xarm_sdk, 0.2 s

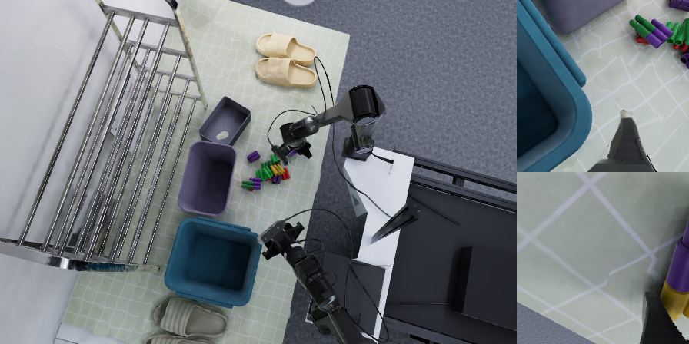R 195 -258 18, -22 -26 -94, 78 -63 -1, 29. L 222 96 191, 48 -44 -76, -58 -81 10, 46. Camera 239 219 1309, 6 -25 -97, -97 -26 0
right.set_servo_cartesian([194.7, -258.0, 17.7, -179.5, 20.1, 51.1])
right.set_gripper_position(249)
left.set_servo_cartesian([221.8, 96.4, 191.0, 172.4, -39.9, -30.5])
left.set_gripper_position(388)

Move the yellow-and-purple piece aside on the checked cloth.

right.set_servo_cartesian([194.5, -258.2, 17.6, -179.5, 20.1, 51.1])
right.set_gripper_position(360)
left.set_servo_cartesian([221.7, 96.3, 190.9, 172.4, -39.9, -30.5])
left.set_gripper_position(375)
